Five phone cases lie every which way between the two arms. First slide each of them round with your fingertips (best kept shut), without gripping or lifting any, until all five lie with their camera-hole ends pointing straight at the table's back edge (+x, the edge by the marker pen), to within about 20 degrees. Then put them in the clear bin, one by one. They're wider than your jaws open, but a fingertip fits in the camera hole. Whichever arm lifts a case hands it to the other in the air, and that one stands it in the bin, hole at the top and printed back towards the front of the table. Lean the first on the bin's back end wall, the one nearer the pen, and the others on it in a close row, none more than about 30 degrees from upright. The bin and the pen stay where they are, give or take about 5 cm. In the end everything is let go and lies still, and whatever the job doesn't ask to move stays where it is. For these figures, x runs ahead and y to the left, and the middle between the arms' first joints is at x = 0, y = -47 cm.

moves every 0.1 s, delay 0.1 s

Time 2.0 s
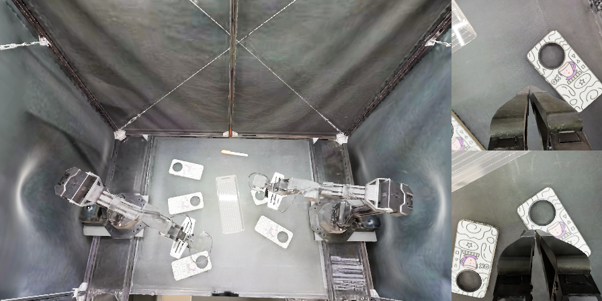C565 R546792332473596509529499596000 L472789275531594487462500407000

R495518515494505482500 L510516476507506515500
R496509510496503489500 L508507483504504508500
R495506508497502491500 L508504485503504506500
R494506508497502492500 L509503485503504506500
R495507508497503492500 L508504485503504507500
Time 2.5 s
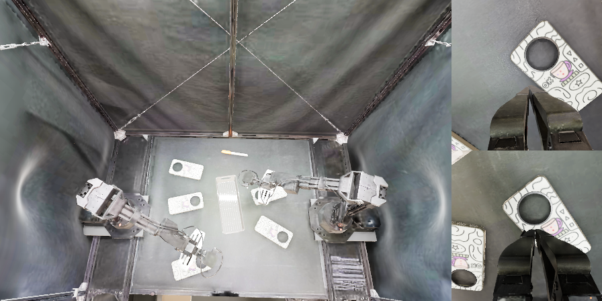C565 R546801336496600502534500594000 L474798269511599495456500410000

R495501507499502495500 L506500487502503504500
R495496504 L507497489501502502500
R495492502 L507496490501502501500
R495492502 L506496490501502501500
R495492502 L506495491501502501500
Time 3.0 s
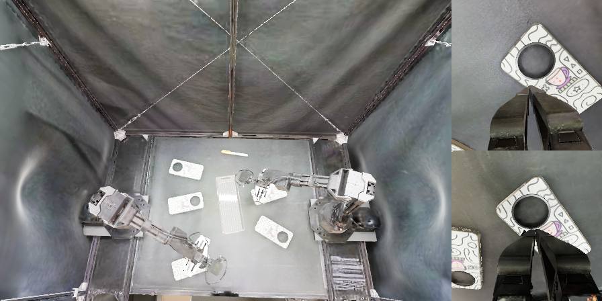C565 R546803337503600499535500594000 L474802265502600499453500412000

R496492502 L506494491500502501500
R497493501 L507495491500502501500
R497494501 L507494491500502500500
R499497500 L506492492
L505489494
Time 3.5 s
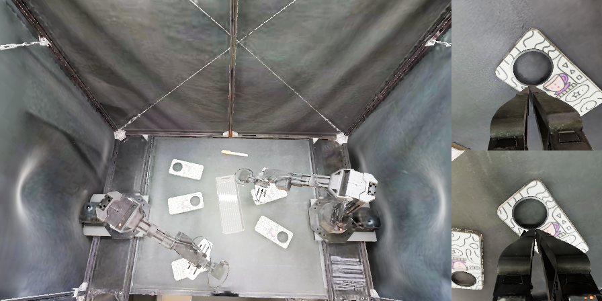C565 R545801337501600500535499594000 L475805264497600502452500412000

L505487495498500497500
L505487496498500497500
L504489496
L503490497
L502493498
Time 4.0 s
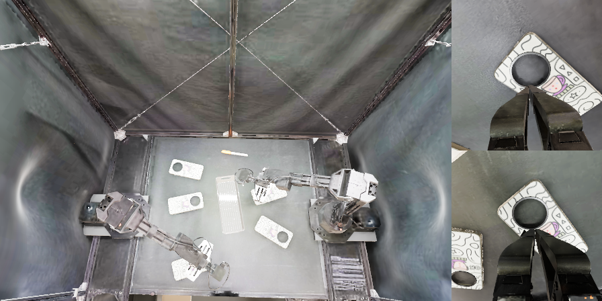C565 R544801338501600500535499594000 L476804263498600502452500413000

L501495499
L501498500
L500499500
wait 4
R502515498 L499515500
R505530495 L498530500
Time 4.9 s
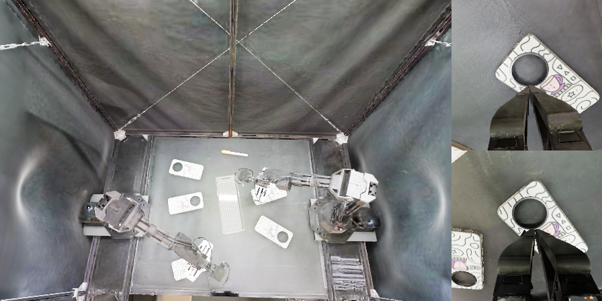C565 R544801338500600501535499594000 L477802262501600500451500413000

R506528495 L496529501
R506527495 L494531502
R504527495 L495531502
R504525495 L495528502
R504520496 L494523503
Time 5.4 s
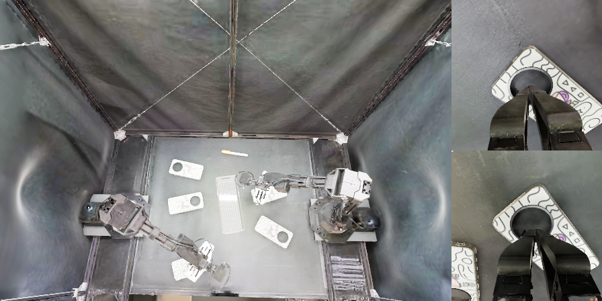C565 R545810337499600501536499593000 L478810261502600499451500413000

R504514497 L493519503
R504512496 L493516503
R502508499499499498500 L493512506
R499505502499499498500 L495509509
R495503507499500498500 L495508516
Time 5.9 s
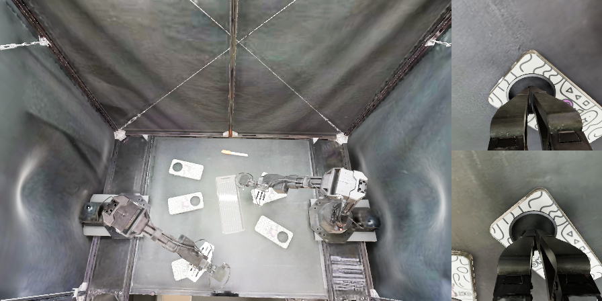C565 R545814337500600501536499593000 L477814261502600499451500413000

R490502513499502498500 L495505522501498502500
R488501521499505499500 L493504531501495502500
R488502527499506499500 L491503536500494501500
R489502531500508499500 L486504538500494501500
R490502534500508499500 L483505538501494501500
